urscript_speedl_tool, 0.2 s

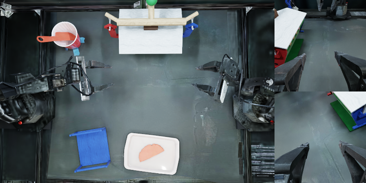R 194 755 102, -85 49 20, 32 17 93, 55. L -115 745 106, 97 22 13, 13 0 -99, 54. Camera 900, -2 100 7, 100 2 0

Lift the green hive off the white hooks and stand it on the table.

speedl(in_tool([0.035, 0.119, -0.006, -0.04, 0.00, -0.18]), a=5) # right
rq_move(38) # right
speedl(in_tool([0.001, -0.116, -0.055, 0.03, -0.02, -0.02]), a=5) # left
rq_move(62) # left
